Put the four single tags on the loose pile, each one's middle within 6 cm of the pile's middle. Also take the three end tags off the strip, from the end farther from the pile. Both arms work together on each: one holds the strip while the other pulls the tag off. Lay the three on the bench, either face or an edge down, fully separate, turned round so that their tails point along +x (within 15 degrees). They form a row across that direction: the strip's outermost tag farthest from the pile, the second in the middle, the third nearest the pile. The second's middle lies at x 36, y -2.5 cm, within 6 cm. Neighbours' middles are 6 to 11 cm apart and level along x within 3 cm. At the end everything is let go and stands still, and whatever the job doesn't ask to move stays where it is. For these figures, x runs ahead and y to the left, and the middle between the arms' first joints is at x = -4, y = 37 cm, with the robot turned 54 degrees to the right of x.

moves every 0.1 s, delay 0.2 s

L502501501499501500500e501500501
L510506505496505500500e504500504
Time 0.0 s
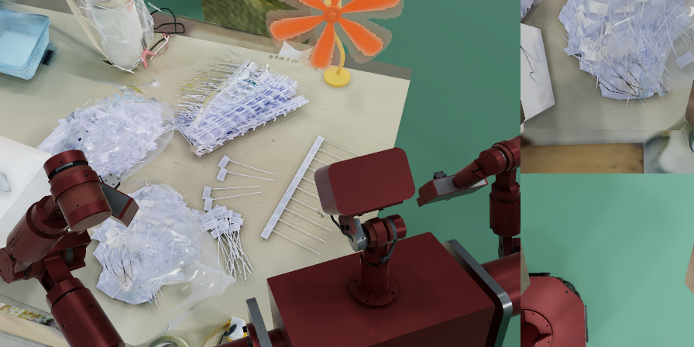C557 R620779410491597524596503527074e655766361 L425709363490595528589521460074e394697330

L520511510493509500500e508499507
L529517515490513499500e512498511
L536522519488516498500e516499513
L541528521487517498500e519498516
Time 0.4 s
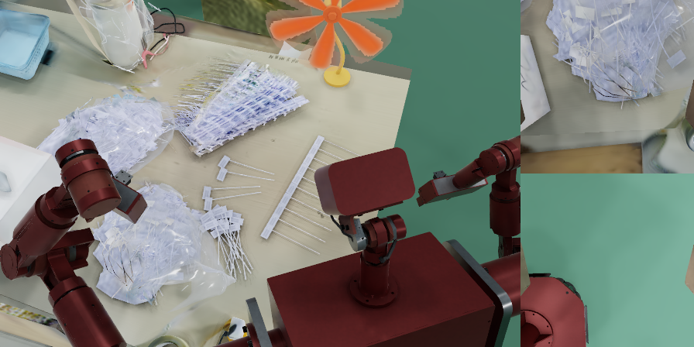C557 R620779410490597524596503526074e655766361 L430712367493597523585517451074e396697332

L545534522487518498500e522498517
L547539524487519497500e525499518
L547544525488518497500e528499519
L544548526490517497500e531499518
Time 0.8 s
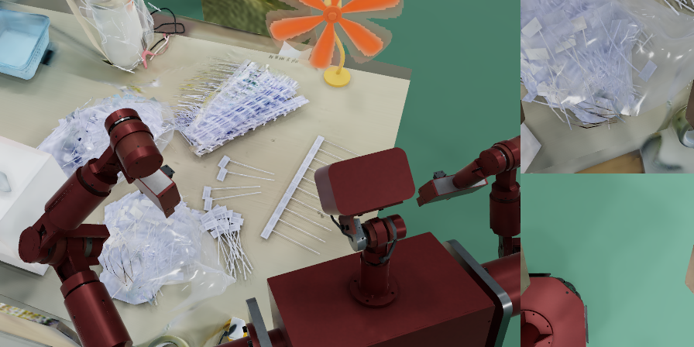C557 R620779410490597524596503526074e655766361 L448724376501600505569503428074e404696338

L540551527492516498500e532499518
L534553528494515499500e534500517
L527553529496514500500e534501515
L520551529499513501500e534501513
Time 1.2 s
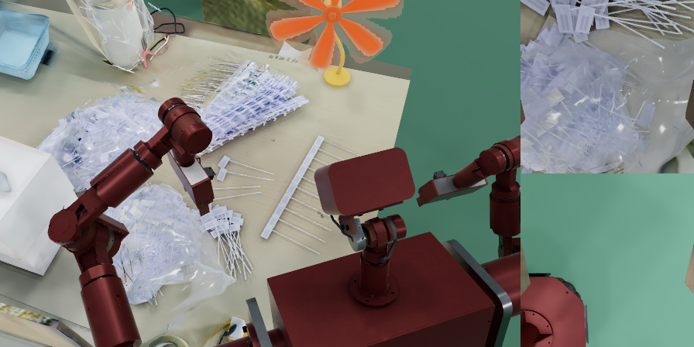C557 R620779410490597524596503526074e655766361 L465745388504600492549491413074e416695345

L513547530502512502500e532502511
L507542529503511503500e530502509
L502536528504511504500e528502508
L499529525504510504500e525502506
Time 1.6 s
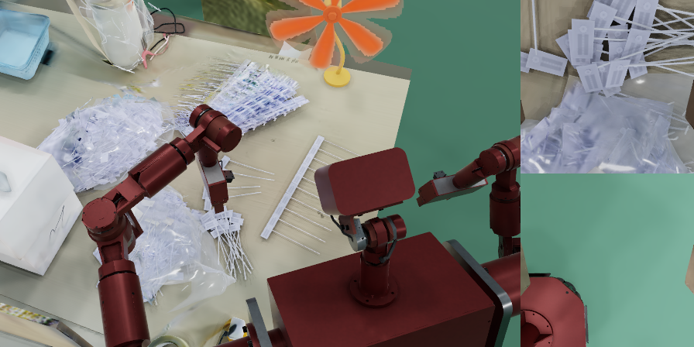C557 R620779410490597524596503526074e655766361 L472765402501600492532492406074e429695351

L498522521504508504500e520502504
L498515515503506504500e515502503
L499508508502504502500e509502501
L501504502e503501500
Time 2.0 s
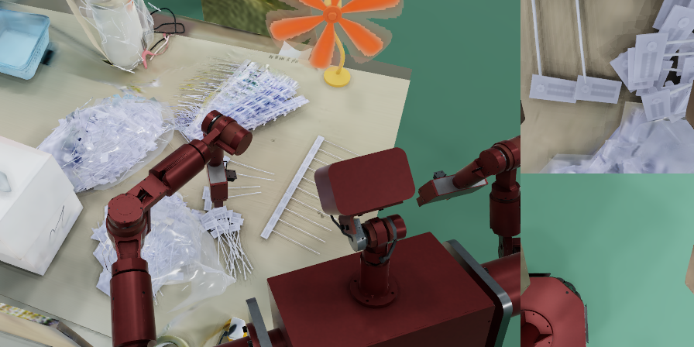C557 R620779410490597524596503526074e655766361 L471776413494600498519499402074e438696353

L501502499
hold
hold
hold
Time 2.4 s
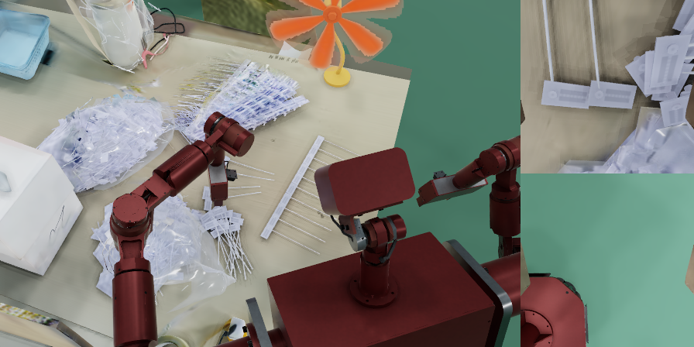C557 R620779410490597524596503526074e655766361 L471777414494600500517501402074e440697353

L501506500499499500460
L501512502500497501460
L503514503500497501465
L502509502500498500477
L502509501499498500492
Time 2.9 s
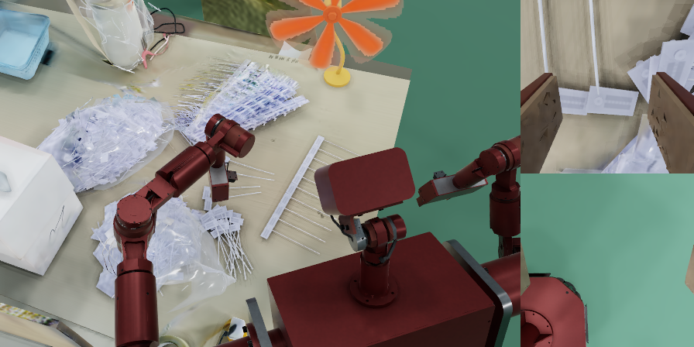C557 R620779410490597524596503526074e655766361 L471780415493600499520501402031e442698353

L501512502499498500500
L503514502500497500500
L502509501
L501509500
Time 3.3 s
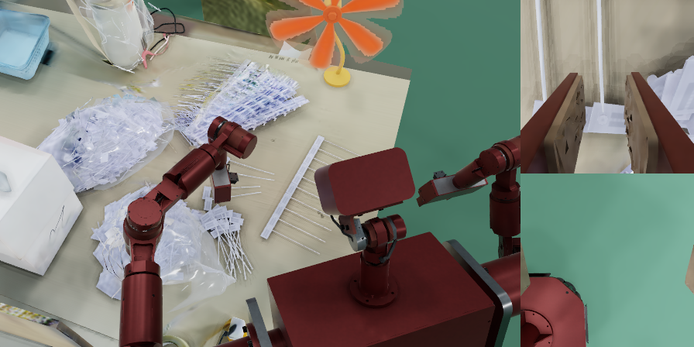C557 R620779410490597524596503526074e655766361 L472785416493600499523500403016e446701354

L500512499
L500512499
L500508499500500500495
L500505499500500500495
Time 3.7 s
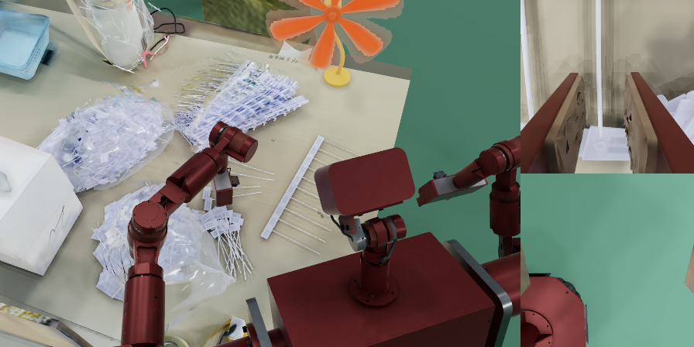C557 R620779410490597524596503526074e655766361 L472789416493600499525500403016e447704353

L500503500500500500494
L500502500500500500495
L501501500500500500493
L500500500499500500494
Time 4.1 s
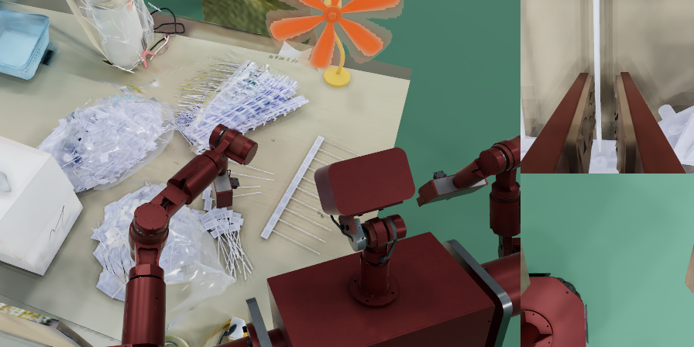C557 R620779410490597524596503526074e655766361 L472791416493600499525500403007e448705353

hold
hold
hold
hold
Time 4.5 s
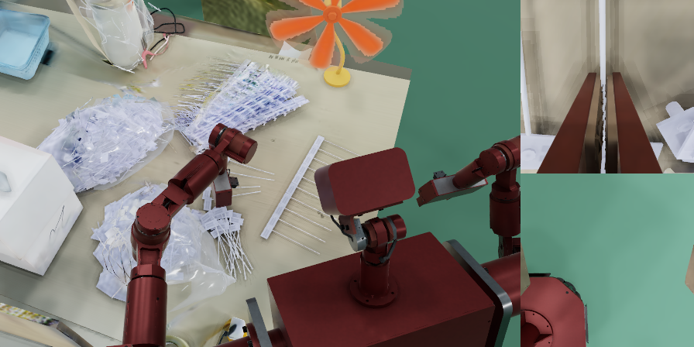C557 R620779410490597524596503526074e655766361 L472791416493600499524500403000e449705353

hold
L500494500
L500488500
L503482495
L506478490
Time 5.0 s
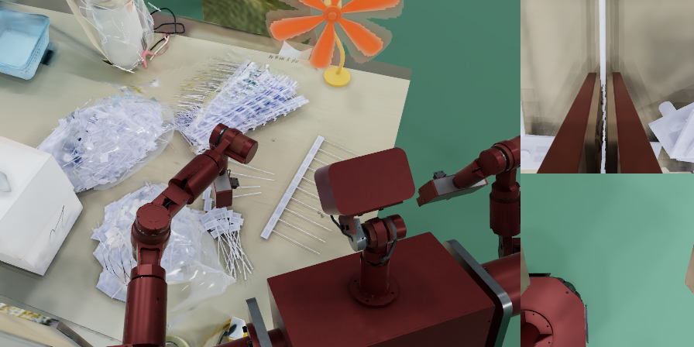C557 R620779410490597524596503526074e655766361 L472790416493600498524500403000e448704353

L509474485
L512471481
L507483489
L501495498
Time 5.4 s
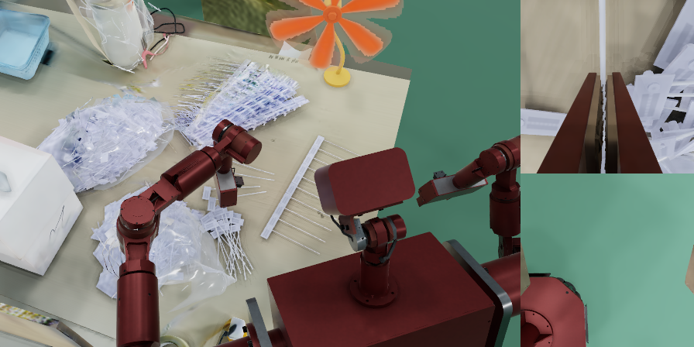C557 R620779410490597524596503526074e655766361 L476781410493600497525499403000e442699353

Le499495500
hold
hold
hold
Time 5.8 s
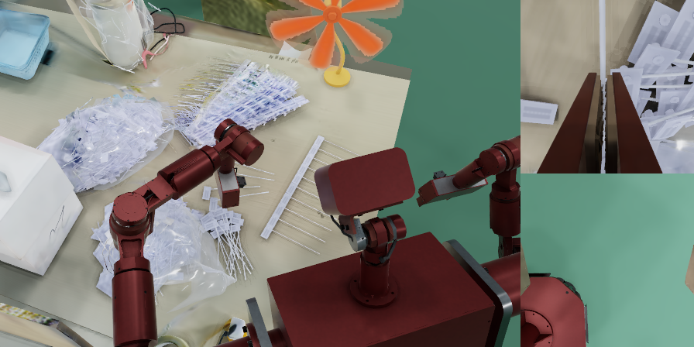C557 R620779410490597524596503526074e655766361 L477778408493600498524500403000e440695353

L500500500501502500500e498498500
L501500500501506500500e498497500
L503499501501511500500e499495500
L505499500501516500500e499493500
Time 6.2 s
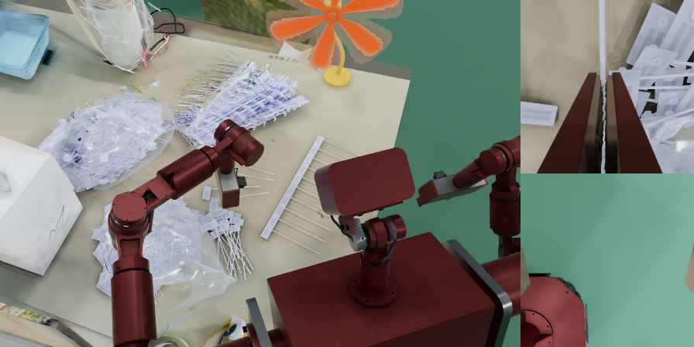C557 R620779410490597524596503526074e655766361 L477778408493600498522500402000e440695353

L506499499501520499500e498491500
L507499499501524499500e497489500
L507499498502527500500e497488500
L507500496502528500500e497487499
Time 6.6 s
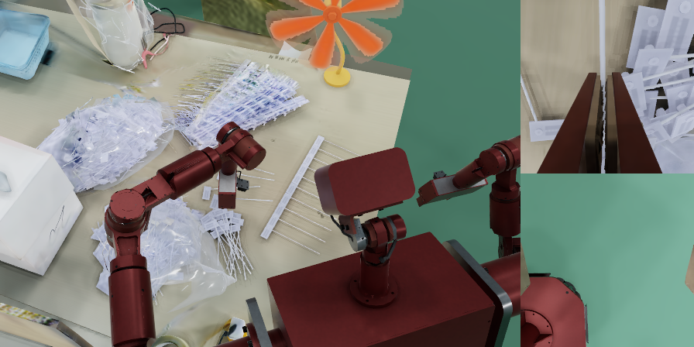C557 R620779410490597524596503526074e655766361 L480777408494600502495501400000e439692353

L506500495501529501500e497486499
L505501493500530501500e498486499
L505502491500530501500e496486499
L503503490500529501500e496486498
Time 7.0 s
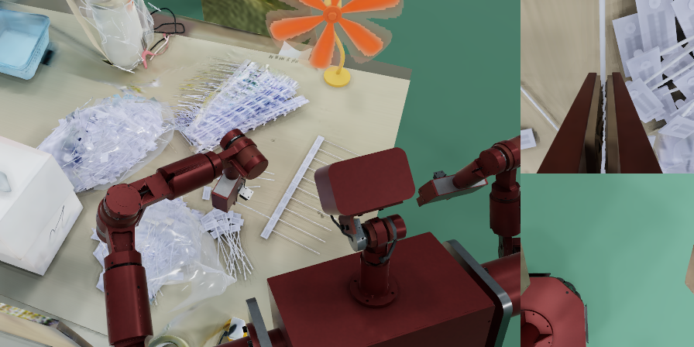C557 R620779410490597524596503526074e655766361 L483777407495600506453503412000e438687353

L502503489500528501500e496486498
L502503489499526500500e496487498
L501503489499523500500e497489498
L500503490499519501500e497490498
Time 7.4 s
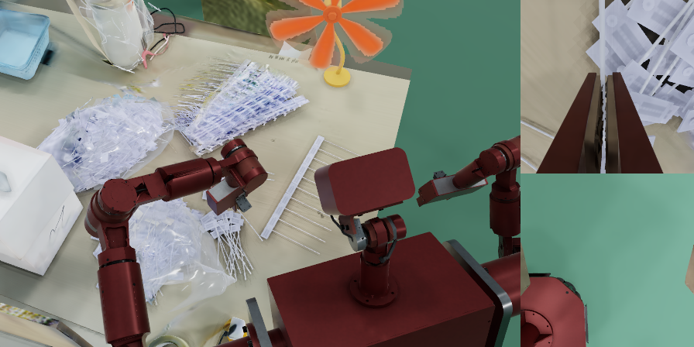C557 R620779410490597524596503526074e655766361 L484779402496600508420502440001e437681353

L499503491499516501500e498492499
L499502493500511500500e498494499
L499501495500506500500e498496499
L499501498e499498500
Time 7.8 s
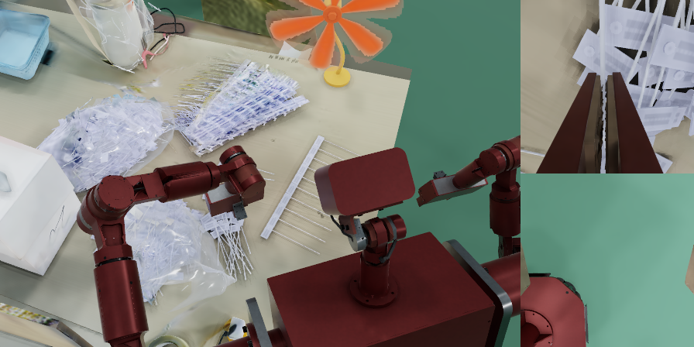C557 R620779410490597524596503526074e655766361 L485780399498600507407500464001e436678352

hold
hold
hold
hold
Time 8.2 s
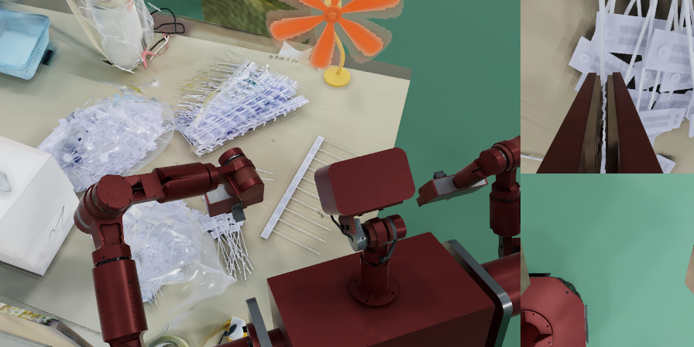C557 R620779410490597524596503526074e655766361 L484780398498600507406500467001e436677352

L500506499
L500512499
L500513499
L500510499
L501508500
L500505500500500499515
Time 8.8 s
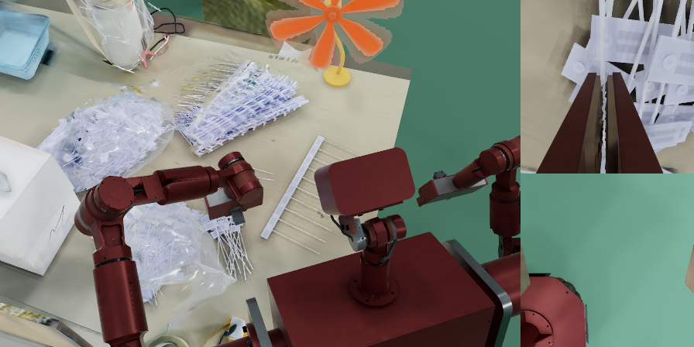C557 R620779410490597524596503526074e655766361 L484784397498600507406500467001e436679352

L500502500500501499515
L500501499500500500506
L499500499
hold
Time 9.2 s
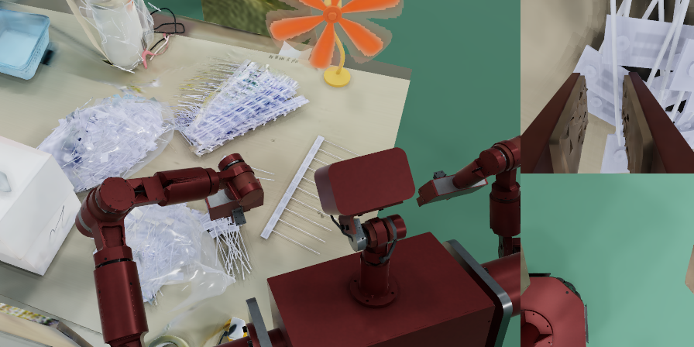C557 R620779410490597524596503526074e655766361 L485785398499600508405502468014e436680352

hold
L500493500499500500523
L500484500500500500523
L495478504500500500505
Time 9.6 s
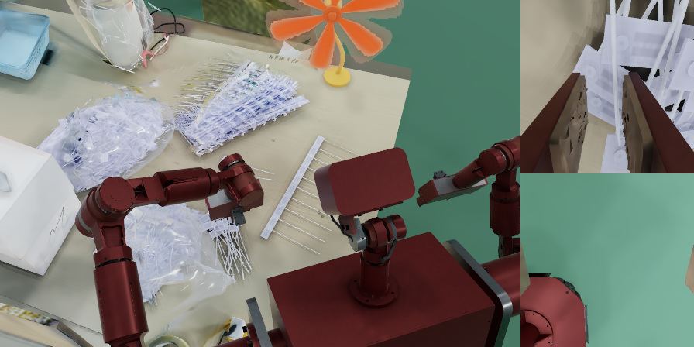C557 R620779410490597524596503526074e655766361 L485785398499600507405501468023e436680352

L491475509
L494485506
L499495502
hold
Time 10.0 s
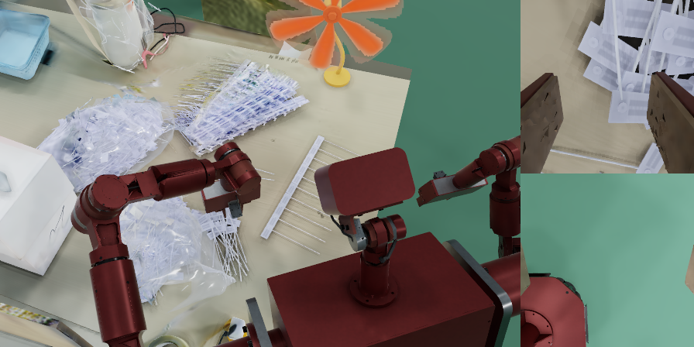C557 R620779410490597524596503526074e655766361 L482777400498600507405501468037e434676351

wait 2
L500500501500498500500e501500500
L500500505501494500500e501503501
L499500510502488500500e501507501
L499501514502483499500e502510502
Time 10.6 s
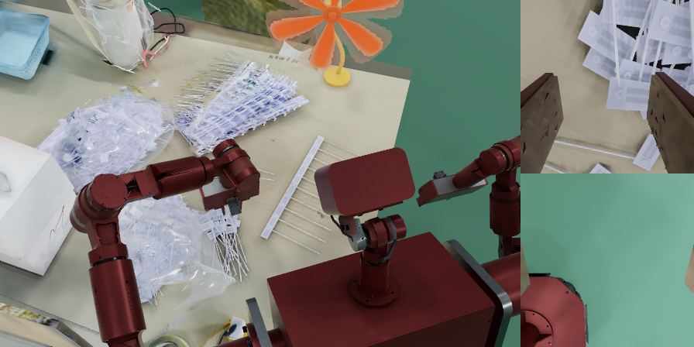C557 R620779410490597524596503526074e655766361 L482776401498600507406501465037e434676351

L499502517503479498500e502513502
L497502519503475498500e502515502
L495503519503472498500e503517502
L493504519502470498500e503518502
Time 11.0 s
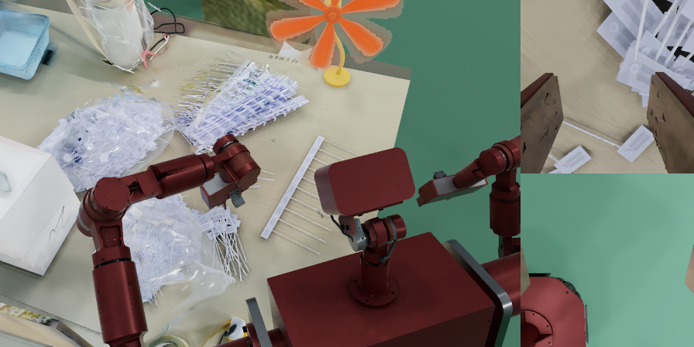C557 R620779410490597524596503526074e655766361 L481776407498599510420505440037e435680352

L491505518502469498500e504519502
L490506516502468498500e503519501
L489507513502470498500e503518501
L489508511502472498500e502516500
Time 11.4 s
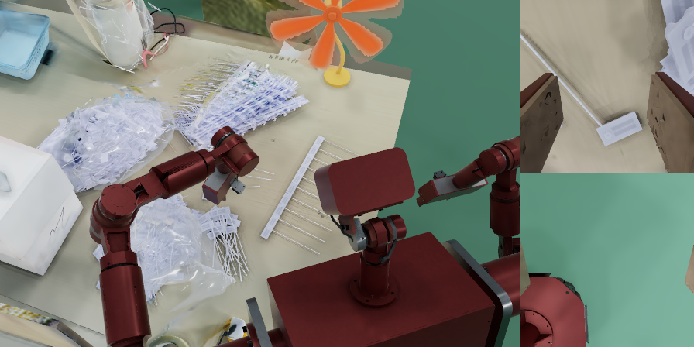C557 R620779410490597524596503526074e655766361 L478778415496599513455509411037e436688353

L489507509501475498500e503514500
L490506506501479499500e503512500
L492505504501485499500e502509500
L496504502500492499500e502505500
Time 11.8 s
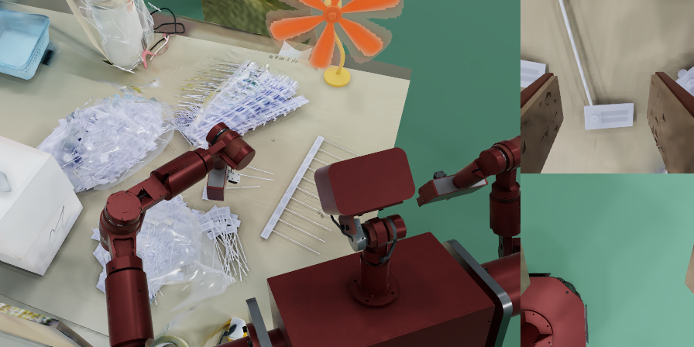C557 R620779410490597524596503526074e655766361 L473780420493599513494512401037e437694353

L498502501500496500500e502502500
hold
hold
hold
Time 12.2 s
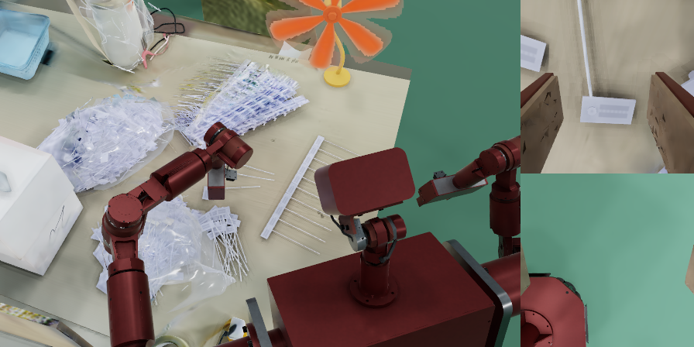C557 R620779410490597524596503526074e655766361 L471781421493599513505513401037e437696353

hold
L501505503500498500478
L501509507499497500478
L501511508499497500492
L502511508500497500500
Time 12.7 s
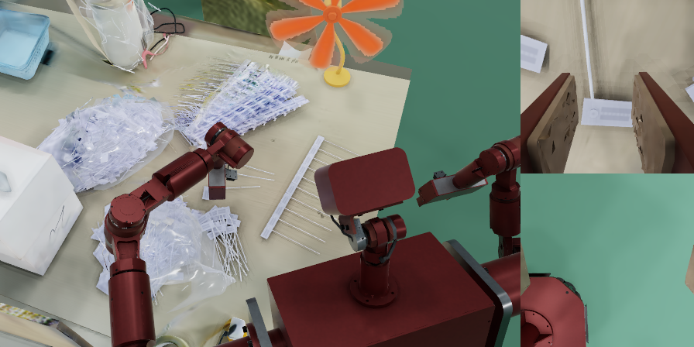C557 R620779410490597524596503526074e655766361 L471783422492599512507513401020e439697353

L501512505
L500514502
L499512501
L500507500500500500495
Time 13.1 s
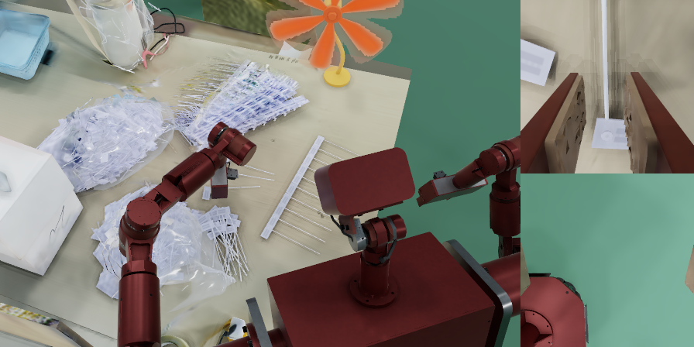C557 R620779410490597524596503526074e655766361 L471787424492599512510513401016e445701354

L500505500500500500495
L500503500500500500494
L500502500500500500495
L500501501500500500493
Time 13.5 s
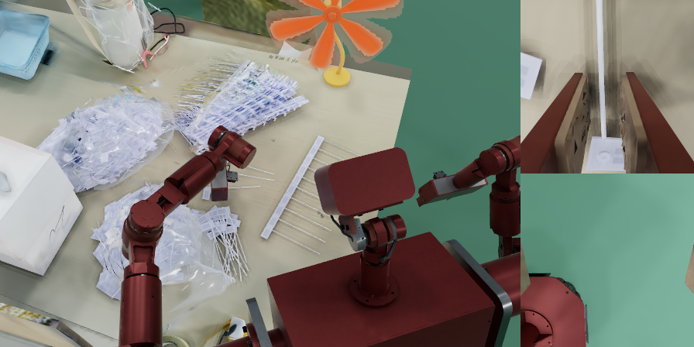C557 R620779410490597524596503526074e655766361 L471791424492599512510513401010e446703353

L500501501500500500495
hold
hold
L500494500
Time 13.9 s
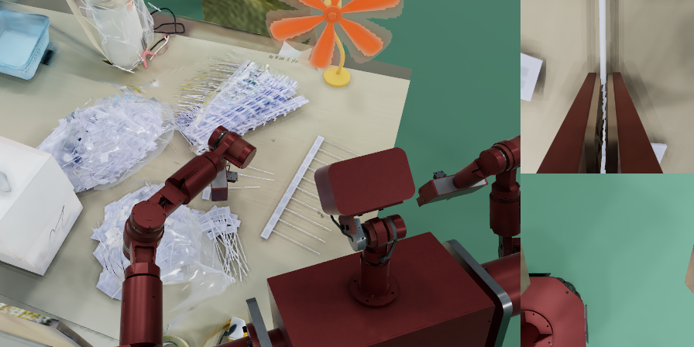C557 R620779410490597524596503526074e655766361 L471791425492599512510513401001e446703353

L500488500
L501482494
L503477489
L504473483
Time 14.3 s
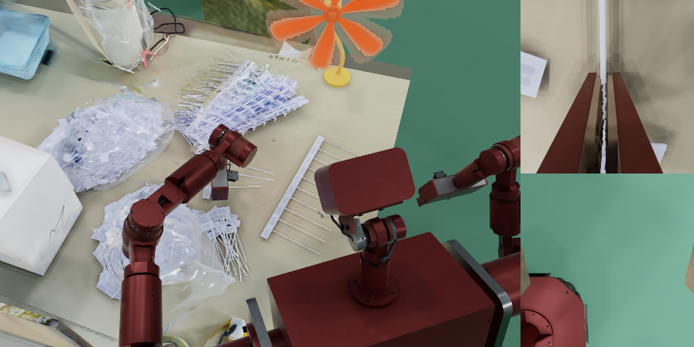C557 R620779410490597524596503526074e655766361 L472788424492599511510512401001e445701353

L505471478
L502483487
L500495498
hold
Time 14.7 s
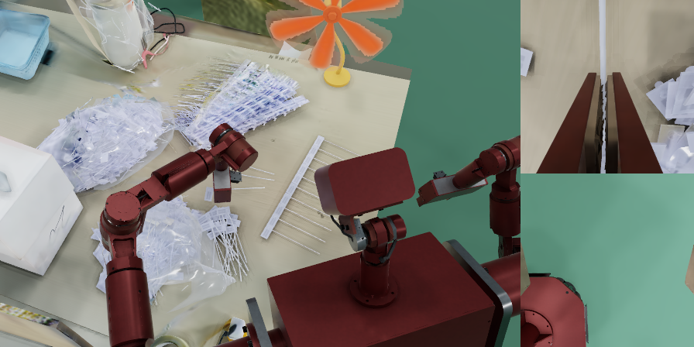C557 R620779410490597524596503526074e655766361 L474778416492599511510512401001e437694353

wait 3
L500500500500502500500e499499500
L502499498500507500500e498497500
L505499497500513500500e497493500
L506499495500519501500e496490499
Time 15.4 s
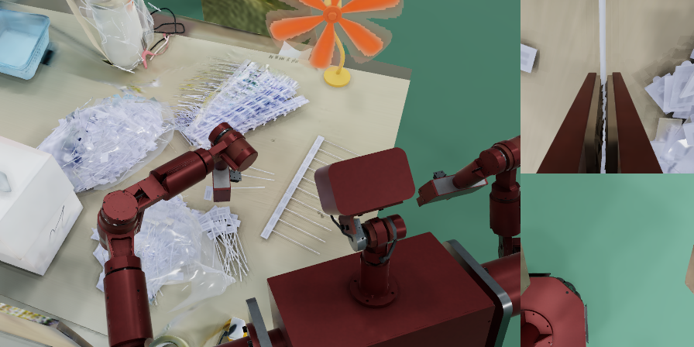C557 R620779410490597524596503527074e655766361 L474777416492599512507512401001e436692353

L506498492500524501500e495488499
L506499490499527501500e493486498
L506500487499529501500e494485498
L506501484499530501500e493484497
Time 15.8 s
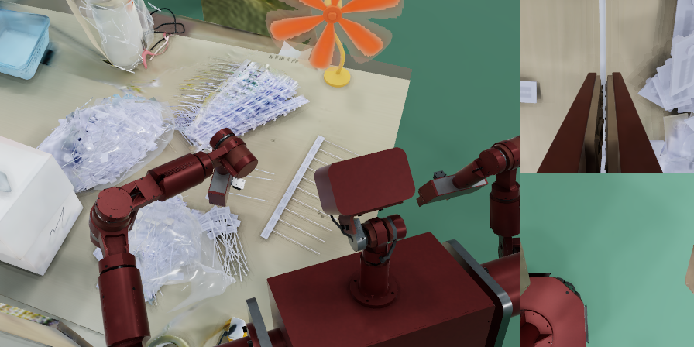C557 R620779410490597524596503527074e655766361 L477777413495599513476512404001e434688352

L504501483499530501500e493484497
L503502481498529501500e494485497
L501502481498526501500e494486497
L500502482498523501500e495487497
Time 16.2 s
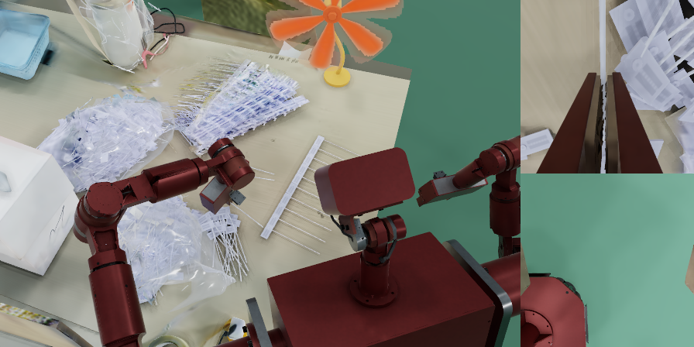C557 R620779410490597524596503527074e655766361 L479778406499599513436509424001e431682351

L500502484499519500500e496489497
L500502488499513500500e496492498
L499501493499508500500e498496499
L500500497500503500500e499499499
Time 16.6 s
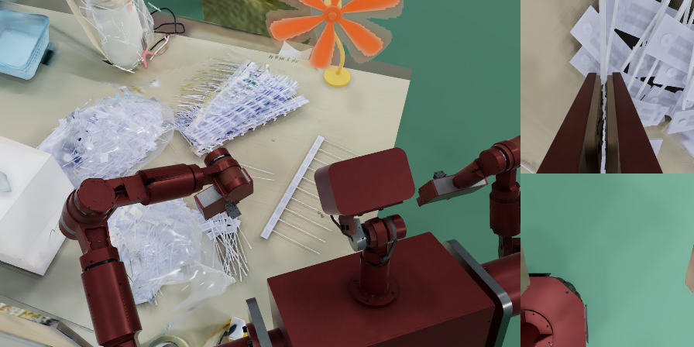C557 R620779410490597524596503527074e655766361 L480779399502599510415507448001e429677350

hold
hold
hold
hold
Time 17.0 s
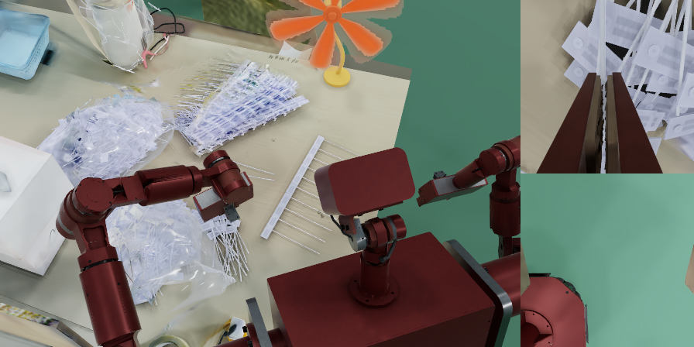C557 R620779410490597524596503527074e655766361 L480779397502600510413506451001e428676350

hold
hold
L499506500
L500512500
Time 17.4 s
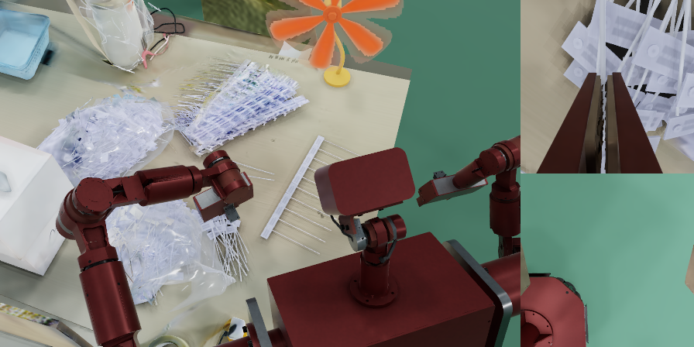C557 R620779410490597524596503527074e655766361 L480779397502600509413506451000e428676350

L500514500
L500508500
L500505500
L500506500
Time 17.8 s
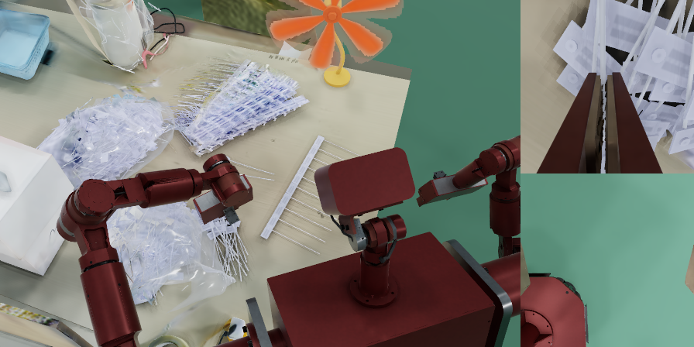C557 R620779410490597524596503527074e655766361 L479783397502599510413507452000e428678350

L500505500499501500515
L500502500499501500515
L500500499500500500505
hold
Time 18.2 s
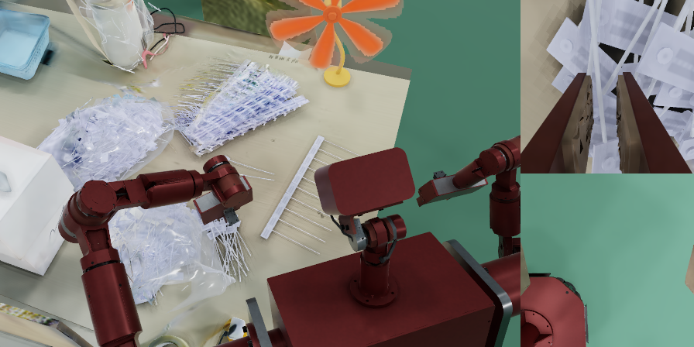C557 R620779410490597524596503527074e655766361 L479785398502599510412507452012e429680350

hold
hold
L501492500500500500522
L500484500500500500522
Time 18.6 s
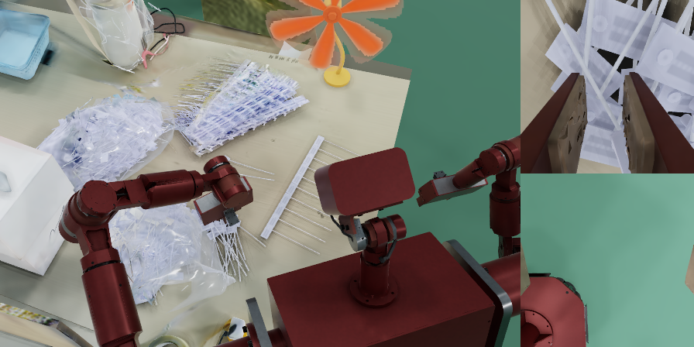C557 R620779410490597524596503527074e655766361 L479785398502600509412506452015e429679350

L499478507500500500506
L498475512
L499484508
L500496502
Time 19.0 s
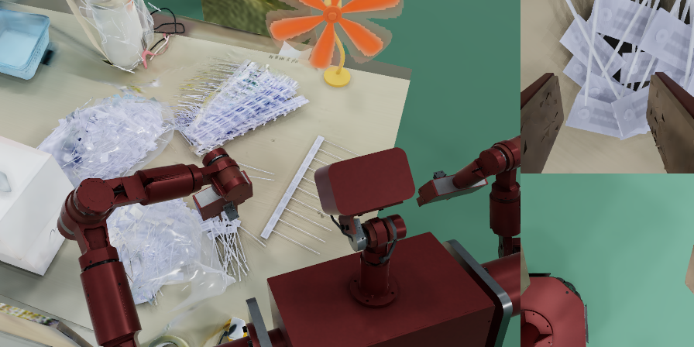C557 R620779410490597524596503527074e655766361 L479778399502600509412506452037e428677350

hold
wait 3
L501500503501498500500e500502500
L503501512502493499500e503507502
L506502523504487498500e506513504
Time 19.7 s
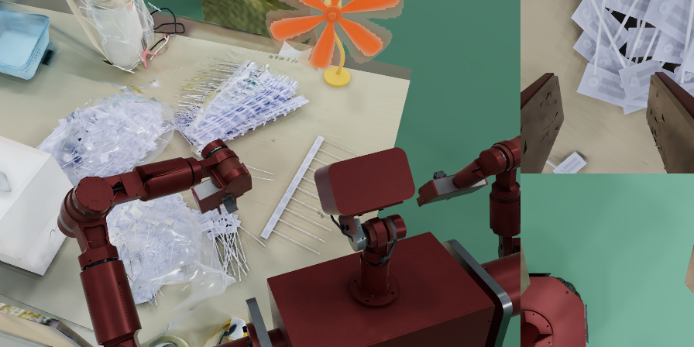C557 R620779410490597524596503527074e655766361 L479775401502599510413507451037e429676350

L509503531506482497500e509519505
L509504536507478496500e511524506
L508505537507475495500e513527505
L506507536506473495500e514529504
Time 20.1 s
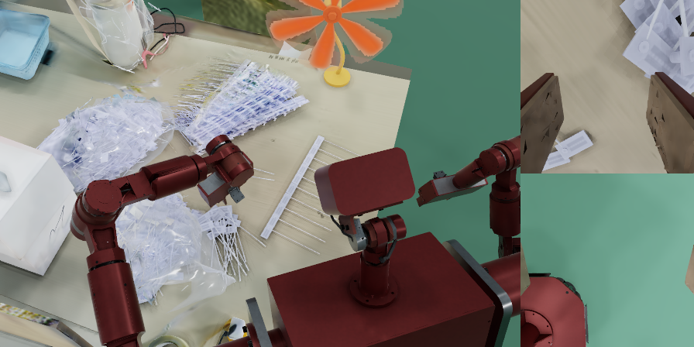C557 R620779410490597524596503527074e655766361 L482776412503598517426514434037e432682351

L502509532506473495500e515529503
L500510526505475495500e513526502
L498510521503478495500e512522501
L497509514502483496500e510517500
